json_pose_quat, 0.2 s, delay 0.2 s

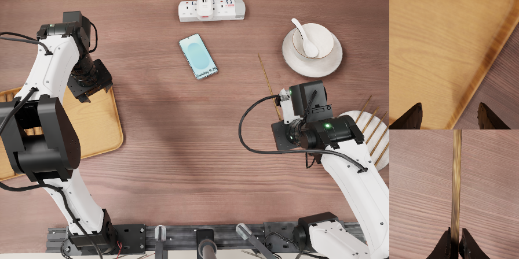R 252 -199 114, 32 5 -95, 23 -97 3, 5. L 374 287 76, -8 3 -100, 57 -82 -7, 48. Camera 16 18 889, 30 1 -95, -1 -100 -1
{"right": {"position": [0.252, -0.199, 0.114], "rotation": [0.006, -0.980, -0.114, -0.162], "gripper": 0.005}, "left": {"position": [0.374, 0.287, 0.076], "rotation": [0.026, -0.953, -0.301, 0.032], "gripper": 0.048}}

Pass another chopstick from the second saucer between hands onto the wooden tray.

{"right": {"position": [0.272, -0.139, 0.115], "rotation": [0.046, -0.939, -0.296, -0.168], "gripper": 0.000}, "left": {"position": [0.380, 0.210, 0.116], "rotation": [-0.002, -0.916, -0.401, 0.002], "gripper": 0.064}}
